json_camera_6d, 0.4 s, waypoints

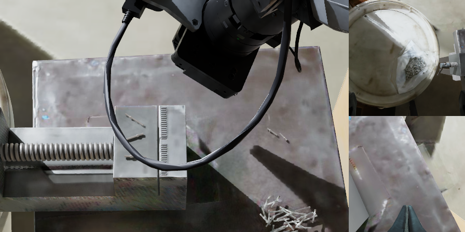R 12 -53 754, -40 26 88, 38 -82 42, 1. L -351 -59 478, 2 -2 100, 100 2 -2, 98. Camera 707, 1 -47 -88
{"right": {"position": [0.012, -0.053, 0.754], "rotation": [-0.833, -0.502, -0.231, 0.379, -0.823, 0.422], "gripper": 0.001}, "left": {"position": [-0.351, -0.059, 0.478], "rotation": [0.018, -1.000, -0.022, 1.000, 0.018, -0.019], "gripper": 0.098}}

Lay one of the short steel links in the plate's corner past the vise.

{"right": {"position": [-0.115, -0.070, 0.746], "rotation": [-0.786, -0.556, -0.271, 0.427, -0.804, 0.413], "gripper": 0.000}, "left": {"position": [-0.351, -0.059, 0.478], "rotation": [0.017, -1.000, -0.023, 1.000, 0.018, -0.019], "gripper": 0.098}}
